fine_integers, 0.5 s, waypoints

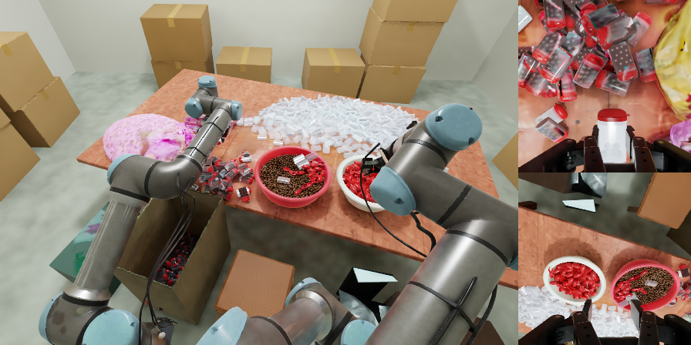R 373 -360 438, 50 -3 -86, -1 100 -4, 54. L 880 183 117, 2 -6 -100, 30 95 -5, 35. Camera -129 -55 952, 69 3 -73, 4 -100 0
37319,-35986,43793,-308,26160,-447,5380,87965,18330,11708,4725,30745,-809,3515

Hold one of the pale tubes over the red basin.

37322,-35989,43799,-309,26159,-449,5460,87932,18349,13651,4444,30712,-965,1618
